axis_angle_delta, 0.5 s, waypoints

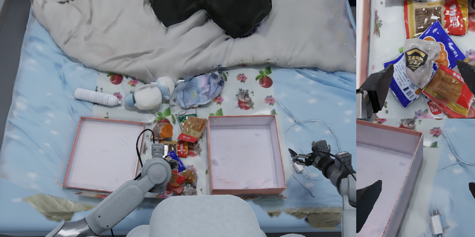R 408 -431 212, 68 20 -70, 28 -96 -1, 100. L 377 95 110, 34 -2 -94, -4 -100 1, 73. Camera 27 32 1365, 40 0 -92, -1 -100 -1

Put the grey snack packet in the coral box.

right position: 0.0 0.0 0.0; rotation: 0.14 0.18 -0.97 0.1
left position: 0.3 0.3 -6.6; rotation: 0.46 -0.07 0.89 0.4; gripper: 7.3
